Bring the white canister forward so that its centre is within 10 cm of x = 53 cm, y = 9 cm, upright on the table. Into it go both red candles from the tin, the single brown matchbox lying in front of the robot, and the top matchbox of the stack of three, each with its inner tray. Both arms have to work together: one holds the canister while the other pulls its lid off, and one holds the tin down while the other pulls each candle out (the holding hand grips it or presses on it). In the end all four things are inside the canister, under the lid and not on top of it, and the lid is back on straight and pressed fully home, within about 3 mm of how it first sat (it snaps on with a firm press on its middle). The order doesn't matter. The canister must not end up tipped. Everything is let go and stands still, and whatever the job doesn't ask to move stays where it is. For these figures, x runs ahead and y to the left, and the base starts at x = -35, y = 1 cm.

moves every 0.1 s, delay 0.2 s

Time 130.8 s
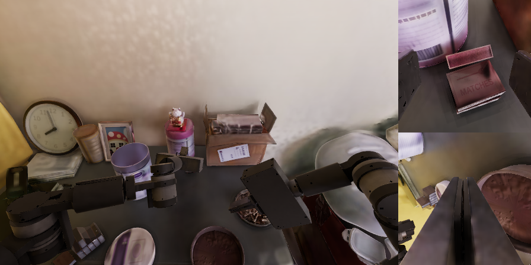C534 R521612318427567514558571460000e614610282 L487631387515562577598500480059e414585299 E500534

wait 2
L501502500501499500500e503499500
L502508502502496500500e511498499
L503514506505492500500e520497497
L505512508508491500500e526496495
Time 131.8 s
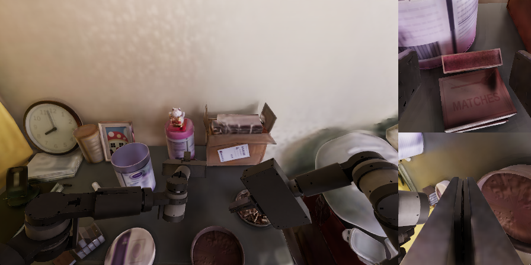C534 R521612318427567514558571460000e614610282 L489636391505551586600500494059e424583297 E500534

hold
hold
hold
hold
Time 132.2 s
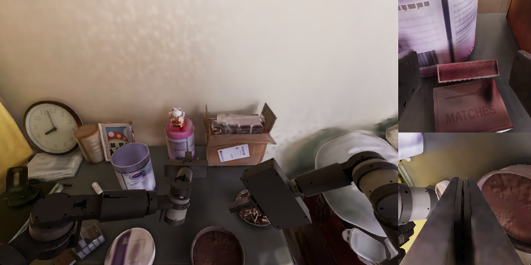C534 R521612318427567514558571460000e614610282 L489636392503548588600500496059e428583296 E500534

L501504504e505503497
L502511510e513507493
L503512510e514507492
L502506504e508503496
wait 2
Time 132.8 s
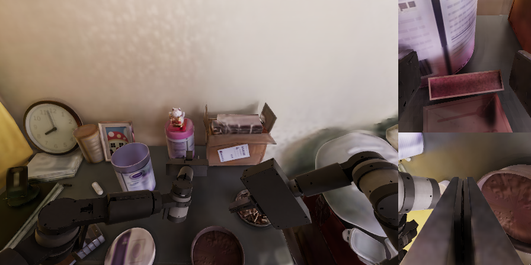C534 R521612318427567514558571460000e614610282 L490637396503546589600500496059e431585294 E500534

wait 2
L500501499e501501499
L500504498e501503499
L500505498e501503499
L500503498e501501499
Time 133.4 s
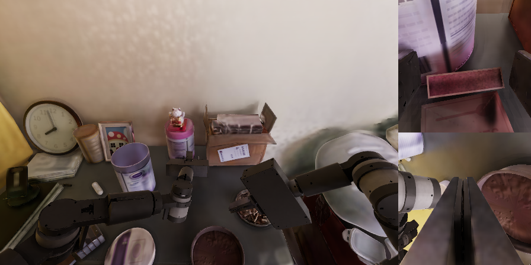C534 R521612318427567514558571460000e614610282 L490638396503547588600500496059e431585294 E500534

hold
hold
hold
hold
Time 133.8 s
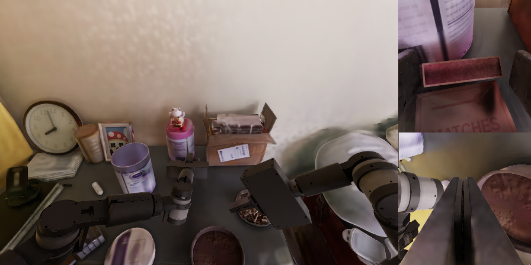C534 R521612318427567514558571460000e614610282 L490640395504547588600500496059e431586294 E500534

L500500500500500500494
L500500500500500500494
L500500500500500500488
L500500500500500500488
L500500500500500500488
L500500500500500500494
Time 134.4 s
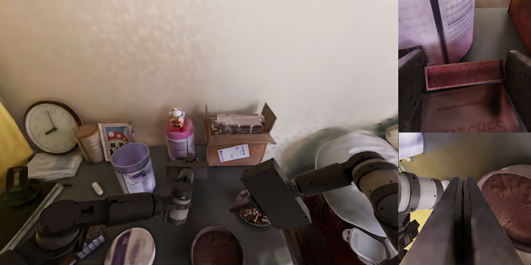C534 R521612318427567514558571460000e614610282 L490640395504547588600500496049e431586294 E500534

L501500500500500500494
L500500500500500500494
L500500500500500500504
hold
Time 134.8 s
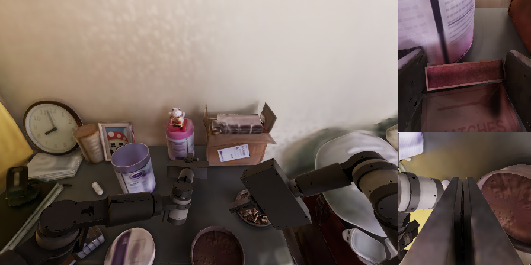C534 R521612318427567514558571460000e614610282 L490640395504547588600500496048e431586294 E500534

hold
L500497499
L500494499
L500492499
L500492499
L500493499
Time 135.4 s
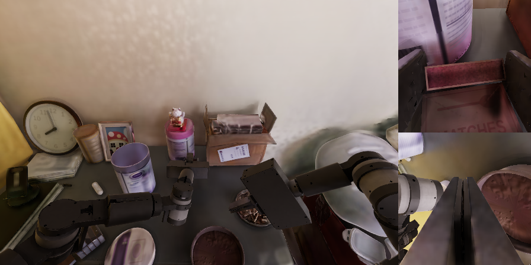C534 R521612318427567514558571460000e614610282 L491639395504547588600500495048e431585294 E500534

L500493499
L500495499
hold
hold
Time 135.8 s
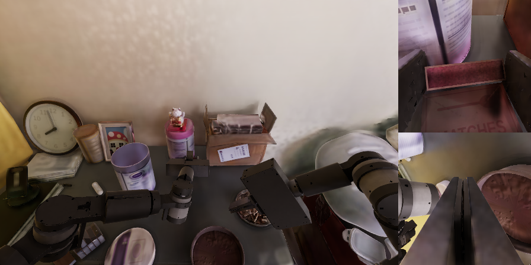C534 R521612318427567514558571460000e614610282 L491636394504547588600500495049e430584295 E500534

hold
L500502501
L500504501
L499504501
L500503500
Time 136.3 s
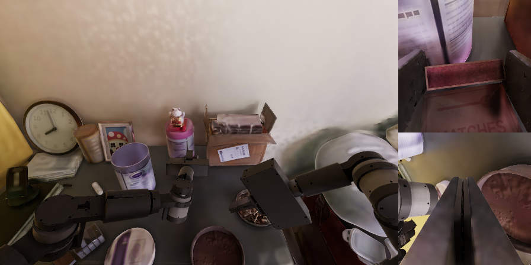C534 R521612318427567514558571460000e614610282 L490635395503547588600500496049e429583295 E500534

L500503500
L500503500
L500503500
L501502500
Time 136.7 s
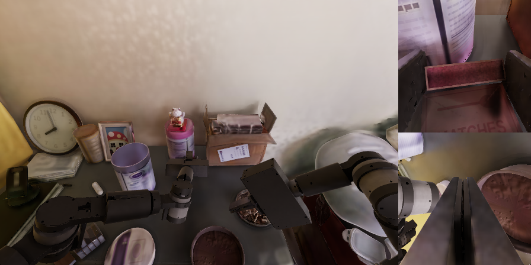C534 R521612318427567514558571460000e614610282 L490637395503547588600500496049e430584295 E500534

L500502500
L500502500
L500503500
L500502501
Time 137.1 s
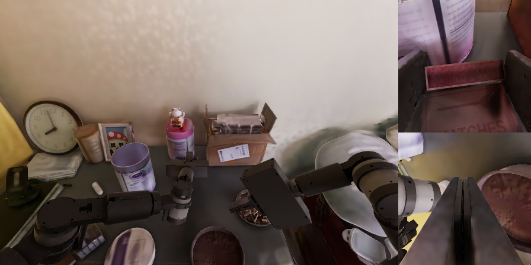C534 R521612318427567514558571460000e614610282 L490638395503547588600500496049e430584294 E500534

L500502501
L501502500
L501503500
L500503500
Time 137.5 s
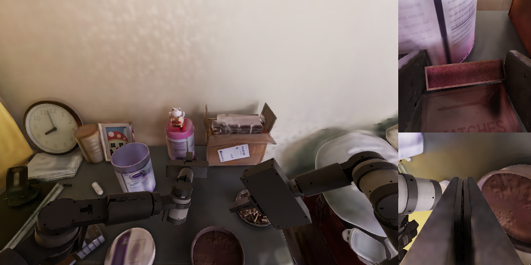C534 R521612318427567514558571460000e614610282 L490639395503547588600500496049e431585294 E500534

L500502500e502496501
Le502495501
hold
hold
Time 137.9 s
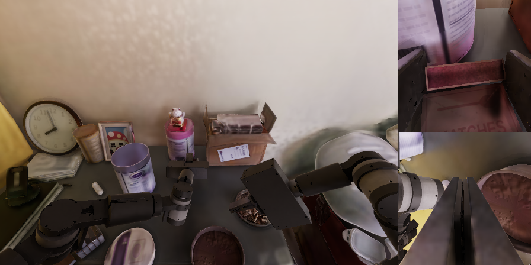C534 R521612318427567514558571460000e614610282 L490640395503547588600500496049e431585294 E500534

hold
L500500500500500500514
L500500500500500500509
hold
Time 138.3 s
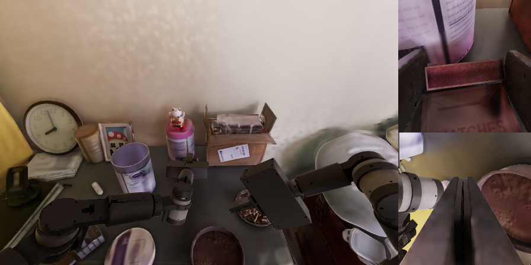C534 R521612318427567514558571460000e614610282 L490640395503547588600501496052e431585294 E500534

hold
hold
hold
hold
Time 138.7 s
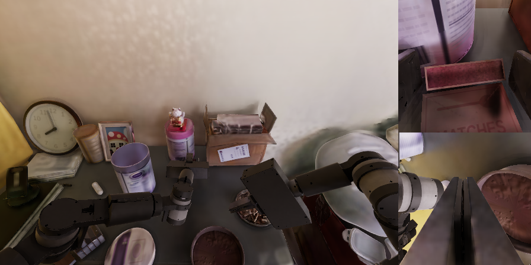C534 R521612318427567514558571460000e614610282 L490640395503547588600501496058e431584294 E500534

hold
hold
L500499501
L500497502
L500497502
L500496502
L500498501
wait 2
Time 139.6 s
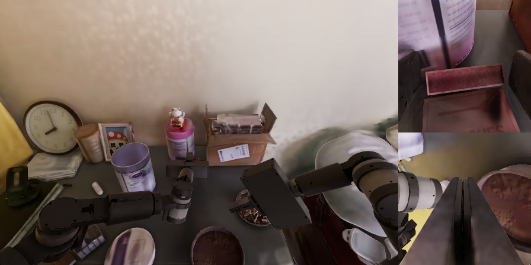C534 R521612318427567514558571460000e614610282 L490639396503547588600501496058e432584294 E500534

hold
L501498501500500500494
L500497502500500500494
L500498501500500500488
L500500501500500500488
L500500501500500500488
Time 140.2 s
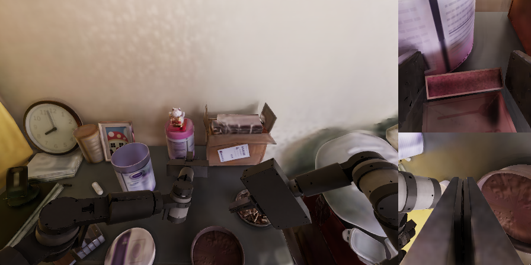C534 R521612318427567514558571460000e614610282 L490638396503547588600501496051e432584294 E500534

L500500500500500500494
L500500500500500500494
L500500500500500500494
L500496499500500500504
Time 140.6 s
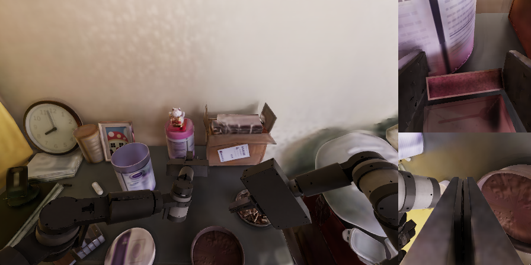C534 R521612318427567514558571460000e614610282 L490638397503547588600500496048e432584294 E500534

L500493499
L500492499
L500492498
L500492498
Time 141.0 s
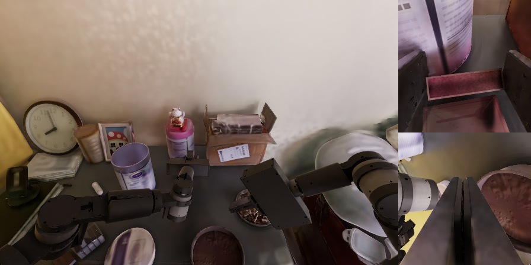C534 R521612318427567514558571460000e614610282 L491637396504547588600500496048e431583295 E500534

L500492499
L500495500
hold
hold
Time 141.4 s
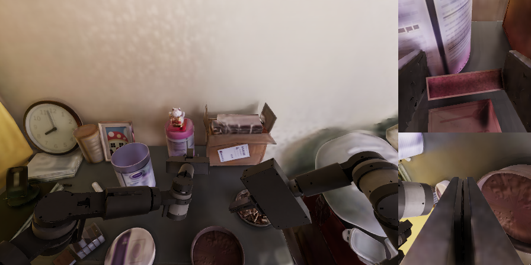C534 R521612318427567514558571460000e614610282 L491633395504547588600500496048e430581296 E500534

hold
L499499499e499500500
L498494497499500502500e498498502
L496488494498499504500e496494503
L494482490497499505500e493491504
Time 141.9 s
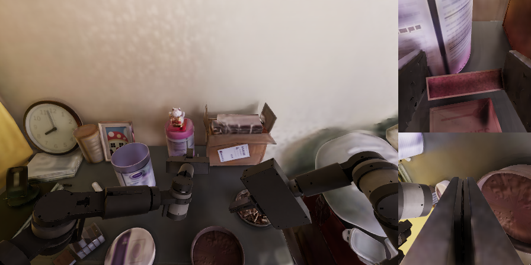C534 R521612318427567514558571460000e614610282 L490633395503548588600501496048e429580296 E500534

L493475486495500506500e489489506
L492469482494502507500e487488507
L491464478493503507500e486487507
L490458475492504508500e486486506
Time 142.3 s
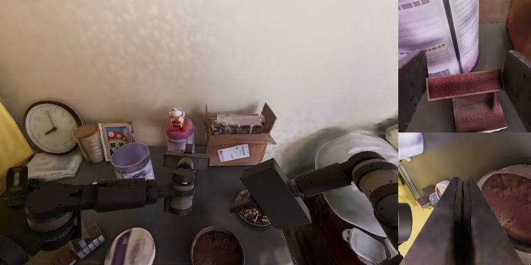C534 R521612318427567514558571460000e614610282 L488624390499553585599510495048e427577298 E500534

L489454472492507509500e486485506
L487451470493509509500e484486506
L484450469494510509500e485486505
L483450468495512509500e485487504
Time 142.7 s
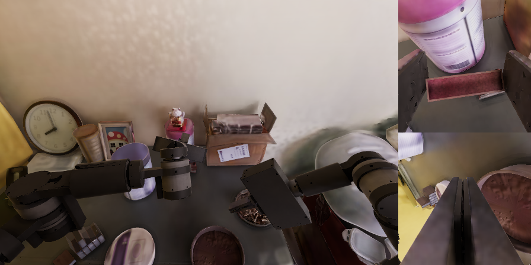C534 R521612318427567514558571460000e614610282 L484606378499562578596522484048e421571301 E500534

L481452470497512509500e486488504
L479457472498512508500e488490503
L480463475498511507500e489492502
L482470480499509506500e492492502
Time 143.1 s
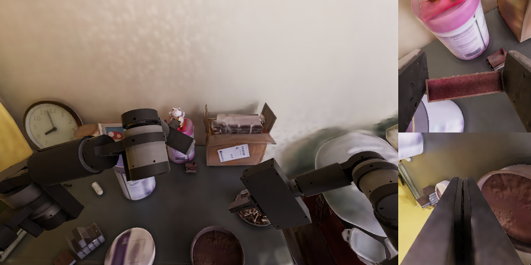C534 R521612318427567514558571460000e614610282 L476586365503567574588534466048e415566302 E500534

L486478485500507504500e494494501
L492487491500503502500e496497501
L497495497e499499500
hold
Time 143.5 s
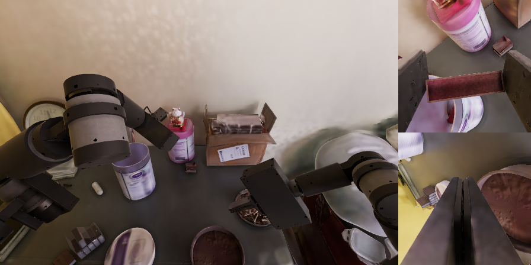C534 R521612318427567514558571460000e614610282 L469575357507569572580540455048e411563303 E500534

hold
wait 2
L496503502498500501500e497501500
L485510509493500502500e492500501
L471519516486499503500e486498501
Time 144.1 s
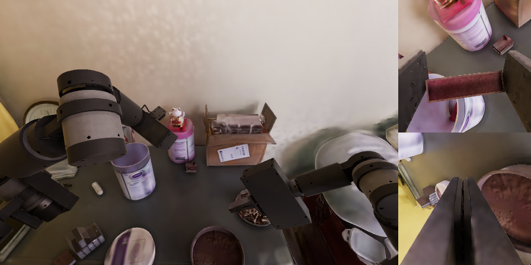C534 R521612318427567514558571460000e614610282 L469574357506569572580540455048e411562303 E500534

L460525518481499503500e481496501
L456526515478501500500e478495501
L457525511477502496500e476495500
L463521506479503492500e477495499
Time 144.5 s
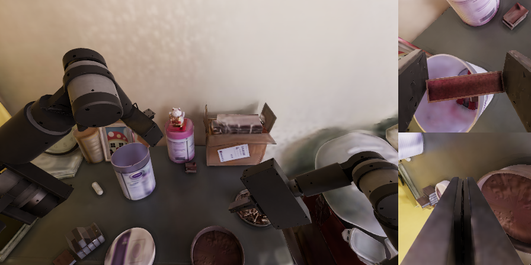C534 R521612318427567514558571460000e614610282 L455583363503584554578532446048e405562303 E500534

L471515503482504490500e480496499
L479510501487503490500e485496499
L488505500493501493500e490498499
L495502500497500497500e496499500
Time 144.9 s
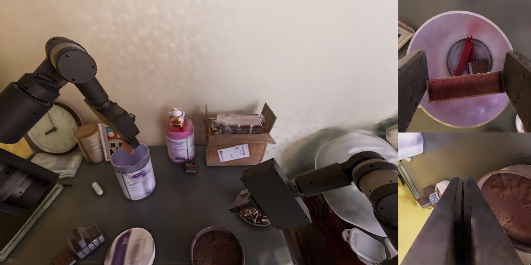C534 R521612318427567514558571460000e614610282 L441591365515595527577506436048e397560303 E500534

hold
hold
hold
hold
